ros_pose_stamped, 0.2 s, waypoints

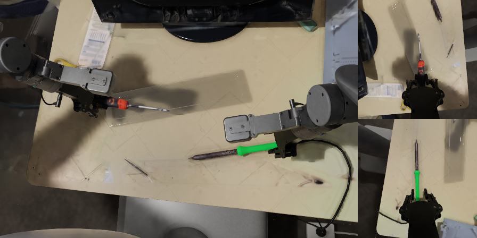R 272 -234 51, -7 34 -94, 98 21 0, 34. L 358 142 71, -4 -33 -94, -99 14 0, 26. Camera 147 -195 844, 21 20 -96, 4 -98 -19
right_pose: {position: {x: 0.2722, y: -0.2336, z: 0.0506}, orientation: {x: -0.617, y: -0.766, z: -0.112, w: 0.138}}
right_gripper: {position: 0.0341}
left_pose: {position: {x: 0.3578, y: 0.1419, z: 0.0711}, orientation: {x: 0.647, y: -0.744, z: 0.112, w: 0.127}}
left_gripper: {position: 0.0260}

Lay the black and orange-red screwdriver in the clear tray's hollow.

right_pose: {position: {x: 0.2721, y: -0.2337, z: 0.0507}, orientation: {x: -0.617, y: -0.767, z: -0.111, w: 0.138}}
right_gripper: {position: 0.0342}
left_pose: {position: {x: 0.3625, y: 0.1078, z: 0.0611}, orientation: {x: 0.715, y: -0.678, z: 0.124, w: 0.119}}
left_gripper: {position: 0.0000}
